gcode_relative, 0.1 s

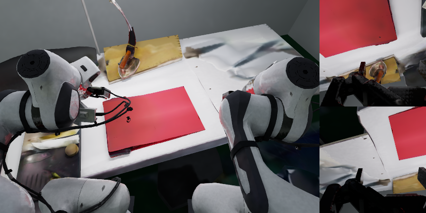R 344 -273 388, 47 -1 -88, -2 100 -3, 88. L 345 267 378, 45 -1 -89, 1 100 0, 88. Camera -103 -2 957, 58 3 -81, 5 -100 0

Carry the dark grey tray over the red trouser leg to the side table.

T1 G91 G1 X2.0 Y9.3 Z-3.9 A1.0 B0.6 C0.5 S87.8
T2 G91 G1 X0.0 Y11.1 Z-8.7 A-0.1 B1.9 C0.0 S87.8
